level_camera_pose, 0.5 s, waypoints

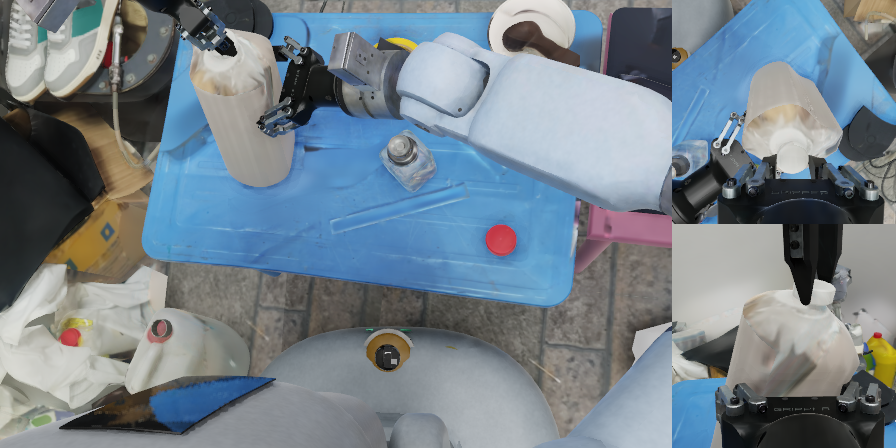R -323 731 338, -91 35 24, 25 -1 97, 80. L -308 629 350, 3 100 5, -66 -1 75, 34. Camera 1333, -26 95 19, 96 26 0
R419683335409535524525499597080 L423657338503600505434499575034

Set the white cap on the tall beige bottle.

R418683332409534522523500597064 L423657337502600502438499578023
